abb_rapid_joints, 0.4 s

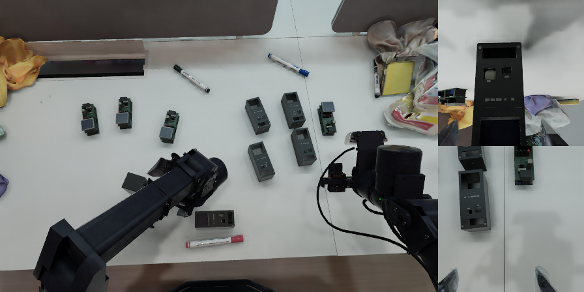R joints 1 73 56 -35 0 0, 344 -300 141, 57 0 -82, 1 -100 0, 57. L joints -42 124 96 -86 -45 57, 331 169 77, 24 70 -67, -94 34 1, 63. Camera 158 -3 756, 38 -2 -93, -3 -100 1
T_ROB_R: MoveAbsJ [0.9,73.4,55.8,-34.9,-0.3,0.1], vmax, fine, tool0;
T_ROB_R: g_MoveTo 56.9;
T_ROB_L: MoveAbsJ [-42.4,124.0,96.4,-85.5,-45.4,56.9], vmax, fine, tool0;
T_ROB_L: g_MoveTo 63.1;

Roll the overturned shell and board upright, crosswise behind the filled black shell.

T_ROB_R: g_MoveTo 57.3;
T_ROB_L: MoveAbsJ [-42.3,124.0,96.9,-86.9,-47.0,56.0], vmax, fine, tool0;
T_ROB_L: g_MoveTo 63.9;
